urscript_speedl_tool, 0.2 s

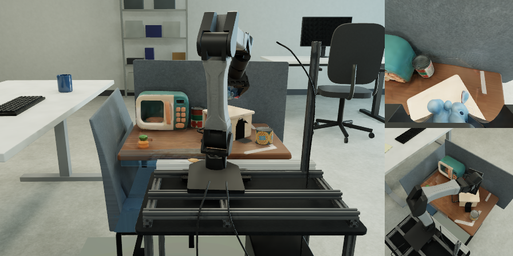R 149 244 1288, -14 67 73, 98 0 19, 49. Camera 402, 0 28 96, 100 0 0

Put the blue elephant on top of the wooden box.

speedl(in_tool([-0.073, -0.005, 0.055, 0.04, -0.02, 0.03]), a=5)
rq_move(231)
